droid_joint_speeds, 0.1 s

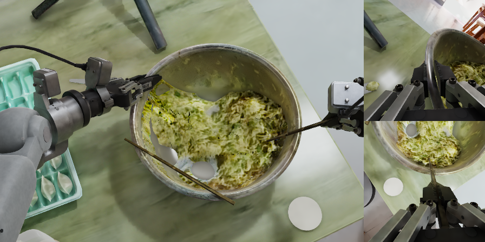R joints -104 -41 30 111 69 -5 -17, 414 -270 213, 24 30 -92, 93 -34 14, 6. L joints 20 -68 29 -48 -61 16 39, 627 -26 109, 35 -84 -41, -66 -53 53, 11. Camera 114 59 1065, 39 -11 -91, -26 -97 0

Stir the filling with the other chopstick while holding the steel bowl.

[-0.35, -0.96, 0.78, -0.07, -0.05, -0.33, -0.20, 1.00, 0.00, 0.00, 0.00, 0.00, 0.00, 0.00, 0.00, 1.00]
